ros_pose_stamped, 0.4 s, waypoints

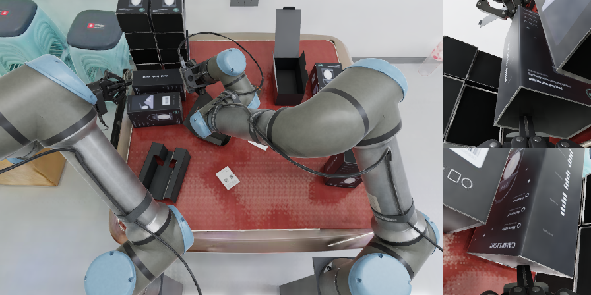R 681 183 77, 41 53 -74, 71 33 63, 0. L 673 391 79, 58 -78 -23, -42 -4 -91, 0. Camera -49 54 928, 47 0 -88, 1 -100 0
right_pose: {position: {x: 0.6811, y: 0.1833, z: 0.0775}, orientation: {x: 0.458, y: 0.813, z: 0.357, w: 0.050}}
right_gripper: {position: 0.0003}
left_pose: {position: {x: 0.6734, y: 0.3911, z: 0.0791}, orientation: {x: -0.379, y: 0.687, z: -0.614, w: 0.086}}
left_gripper: {position: 0.0000}

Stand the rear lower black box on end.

right_pose: {position: {x: 0.6787, y: 0.1809, z: 0.0774}, orientation: {x: 0.472, y: 0.806, z: 0.358, w: 0.012}}
right_gripper: {position: 0.0416}
left_pose: {position: {x: 0.6679, y: 0.4090, z: 0.0778}, orientation: {x: -0.404, y: 0.685, z: -0.605, w: 0.044}}
left_gripper: {position: 0.0432}
